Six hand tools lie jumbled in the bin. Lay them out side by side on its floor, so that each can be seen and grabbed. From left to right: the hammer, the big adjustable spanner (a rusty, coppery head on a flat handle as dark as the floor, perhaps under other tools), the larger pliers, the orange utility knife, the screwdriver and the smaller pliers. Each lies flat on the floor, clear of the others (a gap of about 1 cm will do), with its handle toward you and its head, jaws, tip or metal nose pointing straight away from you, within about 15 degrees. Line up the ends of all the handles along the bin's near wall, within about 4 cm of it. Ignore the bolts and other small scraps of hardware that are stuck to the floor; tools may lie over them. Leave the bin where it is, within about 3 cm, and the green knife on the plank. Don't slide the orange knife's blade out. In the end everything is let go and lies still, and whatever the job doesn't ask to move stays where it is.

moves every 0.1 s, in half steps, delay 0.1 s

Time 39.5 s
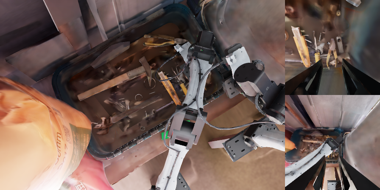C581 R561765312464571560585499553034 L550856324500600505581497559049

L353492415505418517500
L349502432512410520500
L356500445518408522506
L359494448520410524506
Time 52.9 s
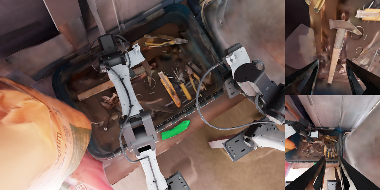C581 R561765312464571560585499553035 L483856325510599510551503414067

L526548487494522488500
L523536493497512487500
L522528495497508487500
L523524498499504489500
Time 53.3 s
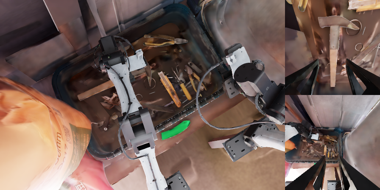C581 R561765312464571560585499553035 L484860324511599506543501410067

L523522498499502489500
L523520498499502489500
L523518498497502487500
L520516498499502489500
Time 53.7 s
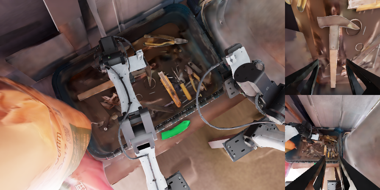C581 R561765312464571560585499553035 L484861324513599506543500410067

L517514498498502490500
L511506499499502494500
L507500501
hold
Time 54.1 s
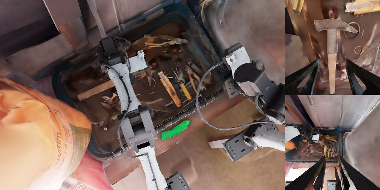C581 R561765312464571560585499553035 L487863324517598506542498409067

hold
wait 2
L500508500
L504516501
L510544503
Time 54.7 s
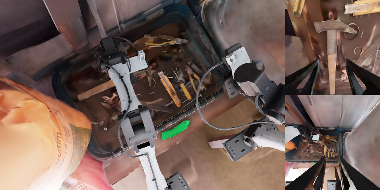C581 R561765312464571560585499553035 L487863324517598505542498409067

L512568507
L509572508
L501566508
L496538512504496501500
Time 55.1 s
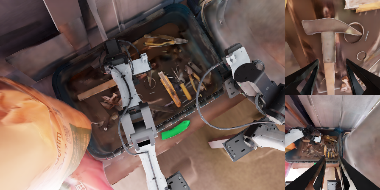C581 R561765312464571560585499553035 L490874323518598503540495408067

L491520514506496502500
L493508512506496502500
L494506508
L495504503
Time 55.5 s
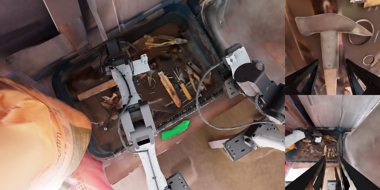C581 R561765312464571560585499553035 L489876324517598505540498408067

L495504503
L496504502
L496504502
L497502500
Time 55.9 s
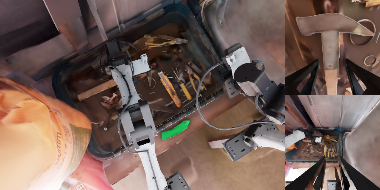C581 R561765312464571560585499553035 L489876325517598506540498408067

hold
hold
hold
L498500499500500500460
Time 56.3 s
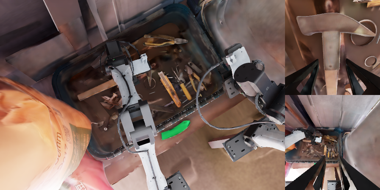C581 R561765312464571560585499553035 L489876325517598506541498409067

L498500499500500500460
L500500500500500500460
L501500498500500500468
L500500500500500500468
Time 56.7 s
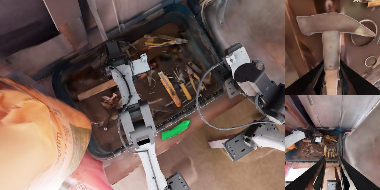C581 R561765312464571560585499553035 L489876325517598506541499409033

L500500500500500500468
L500488500
L500478500
L500442500
L500408500
L500398500
L495392509
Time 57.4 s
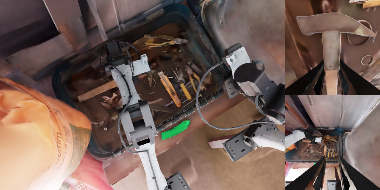C581 R561765312464571560585499553035 L490874322518598501541494409033

L495404516509500505490
L495414516510500503490
L493420518512500504490
L491422521513500506490
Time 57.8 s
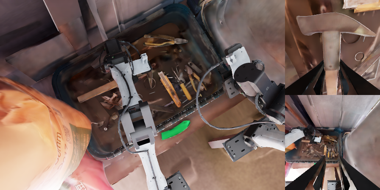C581 R561765312464571560585499553035 L490871322519598499541491409033

L491424524513500506490
L491424524516500505490
L491428524516500505490
L495442516512500504490
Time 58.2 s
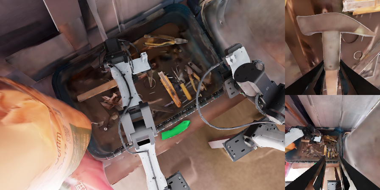C581 R561765312464571560585499553035 L489867323518598502541494409033

L496464512507500503490
L498490506
L500508497
L501512496
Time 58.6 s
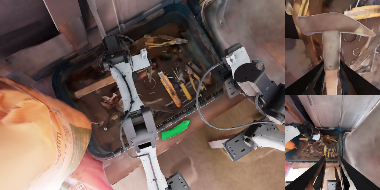C581 R561765312464571560585499553035 L489860325517598506541499409033

L500512497
L500512497
L500510497
L500512497
L500510497
L498508499
L499506502
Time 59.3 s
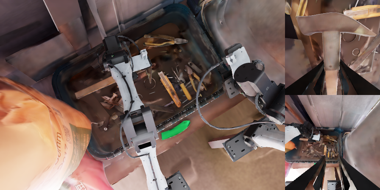C581 R561765312464571560585499553035 L489861324517598505541498409033

L499506502
L499506502
L497504500
L498504499
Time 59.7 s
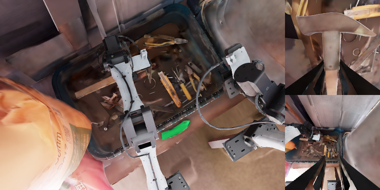C581 R561765312464571560585499553035 L489861325517598506541499409033

L501504498
L501504498
L501504498
L498504499
L501504498
L501504498
L504498501498492499490
L506490502498482499490
L512482507498450499490
L518474512500420500490
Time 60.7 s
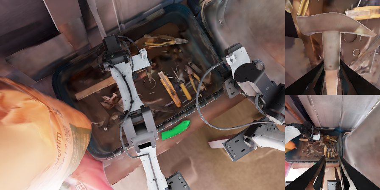C581 R561765312464571560585499553035 L489861325517598506549497413033

L507474508502392501490
L491464505505376504490
L441452491511366506490
L400446478514360509490
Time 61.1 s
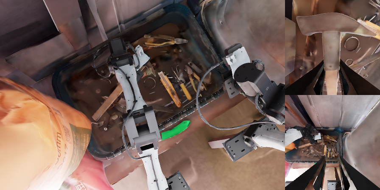C581 R561765312464571560585499553035 L491864321512599507586493449033

L342452447514358511490
L301460421511356512490
L301488416510374513490
L320510421508392512490
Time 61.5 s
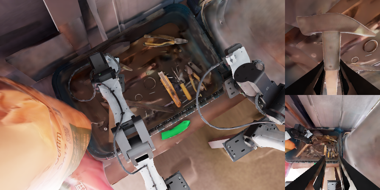C581 R561765312464571560585499553035 L466863307502599512598496518033

L387536458510432510490
L447556493511464509490
L489560514508486506490
L503560518505496504490
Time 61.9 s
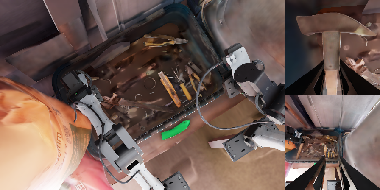C581 R561765312464571560585499553035 L452870299494599513589499546033

L499542517
L494524513
L494512511
L495506509
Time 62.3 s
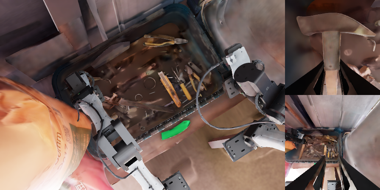C581 R561765312464571560585499553035 L452874301494599513588499547033

L498508506
L498506506
L498506506
L499506504
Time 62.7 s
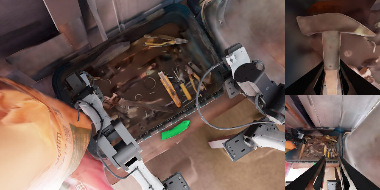C581 R561765312464571560585499553035 L452874301493599514588499547033

L499506504
L502504501
hold
hold
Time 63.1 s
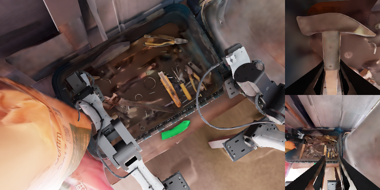C581 R561765312464571560585499553035 L452875301493599515588500547033

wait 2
L500500500500500500514
L500498500500500500512
L500498500500500500511
hold
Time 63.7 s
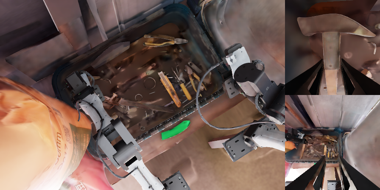C581 R561765312464571560585499553035 L452875302493599515588500547044

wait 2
L500486500
L500474500
L501430498
L502386501500498500500
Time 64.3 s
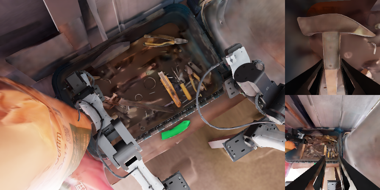C581 R561765312464571560585499553035 L452874301493599514588499547044

L532370498498476499500
L566378492495454496500
L624426474486420489509
L661472460479394481509
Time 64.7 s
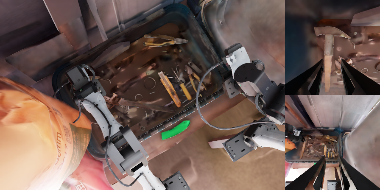C581 R561765312464571560585499553035 L459855304490598516580498560048

L672502446477380474511
L663508442479372475506
L609516452485394483505
L567524464490418490500
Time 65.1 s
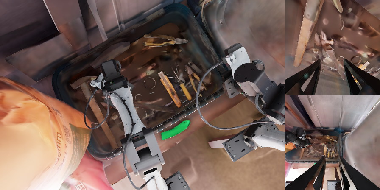C581 R561765312464571560585499553035 L488856300497600502541499591059

L529532477495446493500
L509536486497468497500
L501524493498482499500
L501518493498490499500
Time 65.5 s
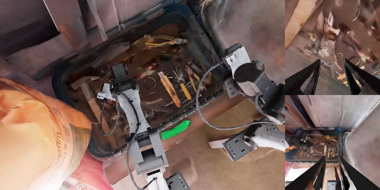C581 R561765312464571560585499553035 L490860298498600501521499598060

L502516488497494497500
L503516484494498498500
L503512484493498497500
L503512484493498497500
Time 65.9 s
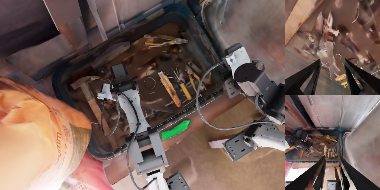C581 R561765312464571560585499553035 L490860299498600502519498598060

L503512484493498497500
L504510485494500498500
L504510488494500498500
L503508490
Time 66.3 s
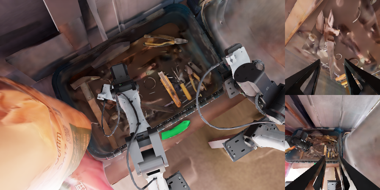C581 R561765312464571560585499553035 L491861298499600501519499598060

L501504496
hold
hold
hold
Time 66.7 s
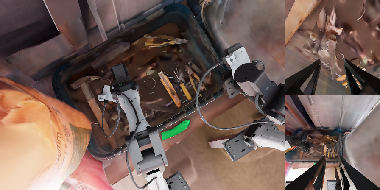C581 R561765312464571560585499553035 L491862297499600500519501598060

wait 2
L499508502
L499518502
L497546500
L497570500
L497572503
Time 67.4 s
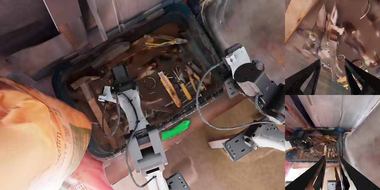C581 R561765312464571560585499553035 L491867296500600497519503598060

L494560511506498502500
L492534519510498503500
L491518521510498503500
L492508517509498502500
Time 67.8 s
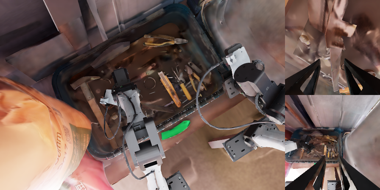C581 R561765312464571560585499553035 L492875296500600497519503598060

L494504511506500502500
L495504506
L496502505
L496502505
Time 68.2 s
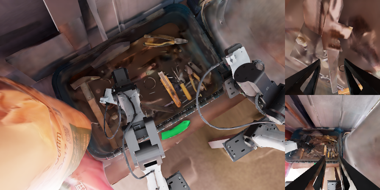C581 R561765312464571560585499553035 L491875296500600499519501598060

L496502505
L496502502
hold
hold
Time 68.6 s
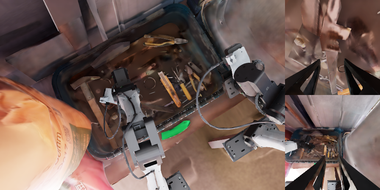C581 R561765312464571560585499553035 L491876297500600500518500598060

hold
hold
hold
L500498500500500500460
L500498500500500500460
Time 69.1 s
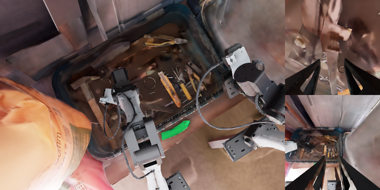C581 R561765312464571560585499553035 L491876297500600500518500598041

L500498500500500500460
L500498497497500500477
L500498497497500500477
L500498497497500500477
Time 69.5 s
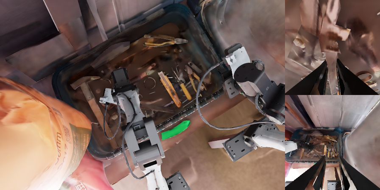C581 R561765312464571560585499553035 L491876297500600501518500598024

L500488497
L500476497
L500442497
L500406500
L498400506
L495398516510500503490
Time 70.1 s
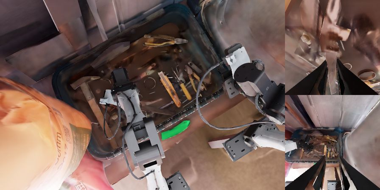C581 R561765312464571560585499553035 L492871295502600494518505598024

L493420518512500504490
L495442516510500503490
L494456513507500503490
L495458516510500503490
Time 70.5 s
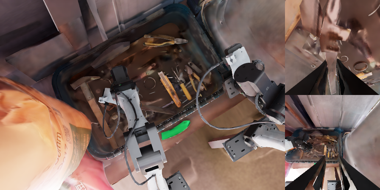C581 R561765312464571560585499553035 L492866294501600495518505598024

L494460521512500504490
L492460522512500504490
L494462521512500504490
L493470518510500503490
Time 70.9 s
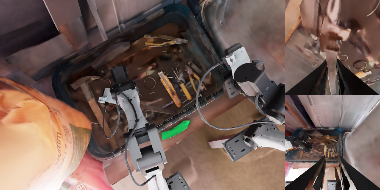C581 R561765312464571560585499553035 L491863296501600497518503598024

L497484507
hold
L501506498
L501506498
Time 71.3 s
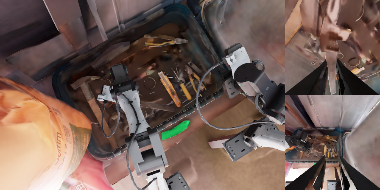C581 R561765312464571560585499553035 L491860297499600500518500598024

L501506498
L501506498
L501506498
L501506498
L501506498
L501506498
L501506498
L503506513500508500490
L504506524500516500490
L510504567500550500490
L513506605498578499490
L506506607497606500490
L499508581497622500490
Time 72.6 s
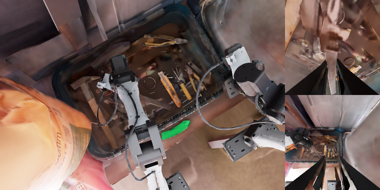C581 R561765312464571560585499553035 L490860312499600504545497589024

L485520529492614501490
L477534500488604498490
L479562488488572498490
L486580491493546499490
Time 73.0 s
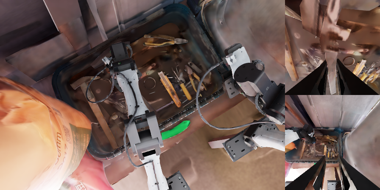C581 R561765312464571560585499553035 L487864315500600501583499556024

L496576499496526499490
L502568501500514500490
L501548506500508500490
L502534507
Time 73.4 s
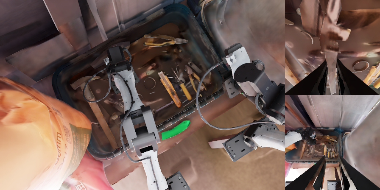C581 R561765312464571560585499553035 L486872314501600500587499549024

L502524507
L502520504
L503518503
L504518501
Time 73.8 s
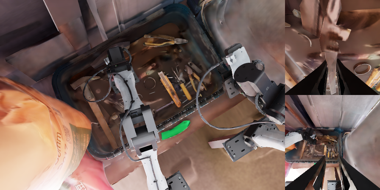C581 R561765312464571560585499553035 L486873315500600501588499548024

L504518501
L503516500
L500510500
hold
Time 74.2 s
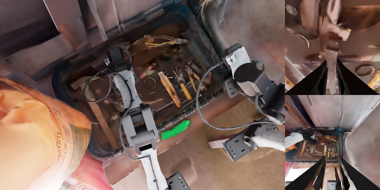C581 R561765312464571560585499553035 L486875314501600499588500548024

hold
hold
L500500503502500501518
L500500503502500501518
L500500503502500501516
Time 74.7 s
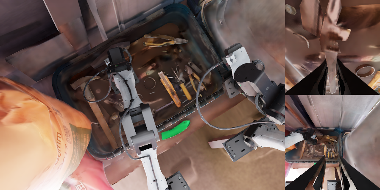C581 R561765312464571560585499553035 L486875315501600500588499548040

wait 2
L503500497
R497500507498496499500 L503488497
R491502514497492497500 L503478497
R474526535492478494506 L501434496
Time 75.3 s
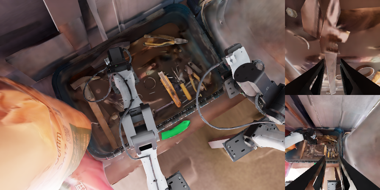C581 R561766313464572559585499553035 L486875315500600500588499548040

R458548556489464491506 L501392496
R439590572487452487508 L496348476506500502500
R426626576486440486505 L494322454512498507500
R417644577487434487508 L490316407518496509500
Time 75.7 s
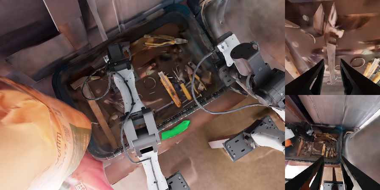C581 R557779323463580548577497564045 L486859314499600504588499547040

R416640581490434490505 L488330372520496514500
R415634586496434492508 L481348351521494515500
R417634587498434490505 L476354355523494516500
R422640586499436489508 L477378363525496517500
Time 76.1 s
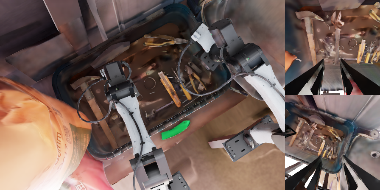C581 R546804336461588528556498583054 L484832294492598517587499550040

R428642586499438489505 L481402364525496517500
R432644584500438487508 L486448365523498516500
R434636588502440488506 L488478372521500515500
R435630586505442491507 L492498411517502511500
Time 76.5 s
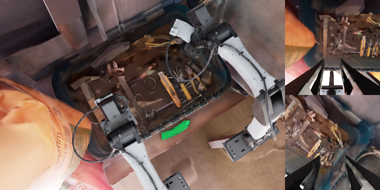C581 R536831349466593513530498595064 L481819270481594529584500554040

R440632580505444491505 L494498454514504509500
R459632554503458493500 L496498492512508504500
R474632533501470496500 L498500506509506502500
R488598511501480498500 L499500507507504501500
